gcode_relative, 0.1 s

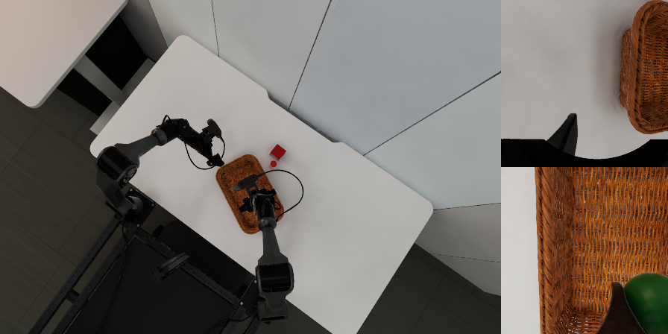R 283 -62 118, 6 13 -99, 88 -47 -1, 44. L 340 162 125, 6 -52 -85, -37 -81 47, 100. Camera 213 -84 1403, 12 8 -99, 55 -83 0

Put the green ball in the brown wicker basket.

T1 G91 G1 X0.0 Y0.0 Z0.0 A0.0 B0.0 C0.0 S37.4
T2 G91 G1 X2.3 Y-1.9 Z-0.1 A-0.4 B0.0 C-0.4 S99.8
